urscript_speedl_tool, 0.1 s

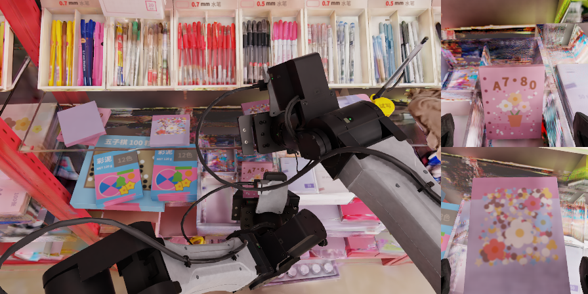R 99 444 357, -14 75 65, 98 -1 22, 97. L 98 598 305, -1 36 93, 100 1 0, 89. Camera 712, 1 82 58, 100 -1 0

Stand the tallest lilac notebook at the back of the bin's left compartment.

speedl(in_tool([0.000, 0.000, 0.000, 0.00, 0.00, 0.00]), a=5) # right
rq_move(1) # right
speedl(in_tool([0.000, 0.000, 0.000, 0.00, 0.00, 0.00]), a=5) # left
rq_move(23) # left
